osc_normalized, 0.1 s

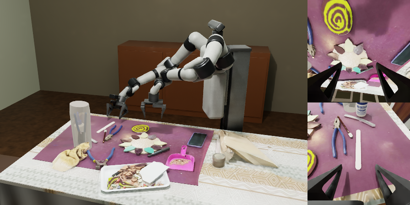R 585 -102 43, 42 61 -67, 83 -56 0, 89. L 363 139 129, 3 6 -100, -99 14 -2, 89. Camera 537 1797 820, -10 -93 -34, -99 11 0

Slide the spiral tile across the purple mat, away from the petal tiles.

[0.000, 0.000, 0.000, 0.000, 0.000, 0.000, -0.98, 0.074, -0.052, -0.025, 0.018, -0.004, -0.055, -0.88]
